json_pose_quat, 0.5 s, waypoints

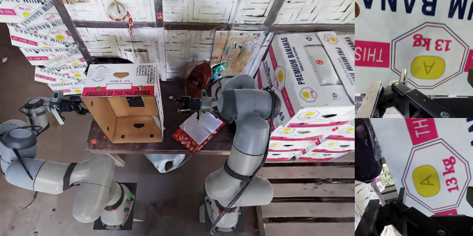R 516 -9 262, 1 100 -7, -94 4 33, 88. L 491 487 270, 3 -99 -10, -17 10 -98, 87. Camera -137 -47 1293, 48 1 -88, 2 -100 0
{"right": {"position": [0.516, -0.009, 0.262], "rotation": [0.398, -0.421, 0.600, 0.553], "gripper": 0.088}, "left": {"position": [0.491, 0.487, 0.270], "rotation": [0.047, 0.072, -0.739, 0.668], "gripper": 0.087}}

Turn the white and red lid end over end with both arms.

{"right": {"position": [0.519, 0.014, 0.267], "rotation": [0.415, -0.441, 0.554, 0.571]}, "left": {"position": [0.503, 0.482, 0.267], "rotation": [0.074, 0.096, -0.702, 0.702], "gripper": 0.088}}
